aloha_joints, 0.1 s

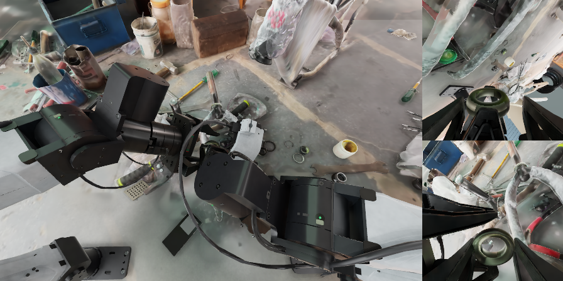R joints 70 76 55 -22 37 68, 220 -9 204, 77 34 -54, 1 -85 -53, 45. L joints -43 78 63 -30 26 -106, 226 0 210, 16 -75 -64, 73 -34 59, 65. Camera 56 0 551, 48 -2 -88, -2 -100 1
[-0.744, 1.364, 1.101, -0.528, 0.454, -1.848, 0.66, 1.215, 1.324, 0.961, -0.379, 0.644, 1.178, 0.46]

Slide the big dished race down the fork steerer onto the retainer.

[-0.745, 1.363, 1.080, -0.518, 0.439, -1.854, 0.66, 1.215, 1.324, 0.961, -0.379, 0.641, 1.178, 0.41]
